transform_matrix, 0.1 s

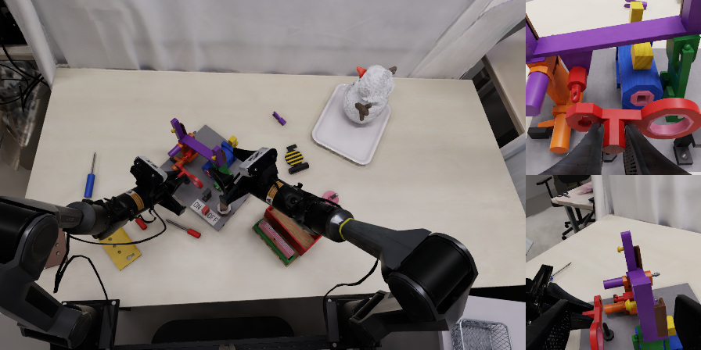R 322 5 200, 61 73 -31, 72 -67 -16, 70. L 334 125 86, 66 -56 -50, -66 -75 -2, 14. Camera -3 0 859, 41 -11 -91, -2 -99 11
right matrix: 0.326 0.721 0.611 0.322 0.121 -0.673 0.730 0.005 0.938 -0.164 -0.307 0.200; gripper: 0.070
left matrix: 0.361 -0.659 0.659 0.334 -0.344 -0.751 -0.563 0.125 0.867 -0.023 -0.498 0.086; gripper: 0.014

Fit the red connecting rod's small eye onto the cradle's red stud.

right matrix: 0.326 0.718 0.615 0.323 0.117 -0.676 0.728 0.005 0.938 -0.165 -0.304 0.201; gripper: 0.071
left matrix: 0.366 -0.646 0.670 0.344 -0.320 -0.763 -0.561 0.126 0.874 -0.009 -0.486 0.084; gripper: 0.000
